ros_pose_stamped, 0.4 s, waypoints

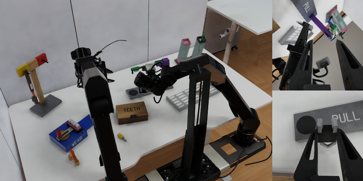R 376 -13 91, 82 -17 -55, -26 -96 -9, 27. L 401 149 190, 30 -75 -60, 73 -23 65, 35. Camera -504 504 922, 68 -36 -65, -48 -88 -1
right_pose: {position: {x: 0.3758, y: -0.0131, z: 0.0915}, orientation: {x: 0.869, y: -0.136, z: 0.475, w: 0.023}}
right_gripper: {position: 0.0275}
left_pose: {position: {x: 0.4007, y: 0.1486, z: 0.1899}, orientation: {x: 0.782, y: 0.432, z: -0.056, w: 0.446}}
left_gripper: {position: 0.0353}

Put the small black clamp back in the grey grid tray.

right_pose: {position: {x: 0.3405, y: -0.0431, z: 0.0891}, orientation: {x: 0.916, y: -0.198, z: 0.349, w: 0.008}}
right_gripper: {position: 0.0159}
left_pose: {position: {x: 0.4006, y: 0.1483, z: 0.1898}, orientation: {x: 0.782, y: 0.432, z: -0.056, w: 0.446}}
left_gripper: {position: 0.0365}
